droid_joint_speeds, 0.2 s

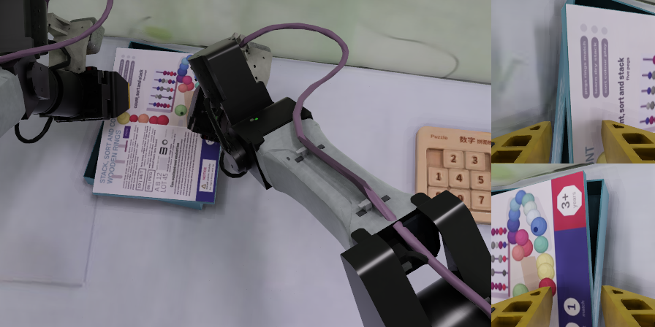R joints 37 119 81 -17 3 42, 416 76 53, 49 30 -82, 0 -94 -35, 34. L joints 9 109 69 -29 22 0, 420 232 49, 40 -32 -86, 0 -94 35, 35. Camera 56 -2 817, 35 4 -94, 11 -99 0

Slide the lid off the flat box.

[0.00, 0.00, 0.01, -0.01, 0.00, 0.00, 0.64, 0.00, 0.00, -0.01, 0.01, 0.00, 0.00, 0.64]
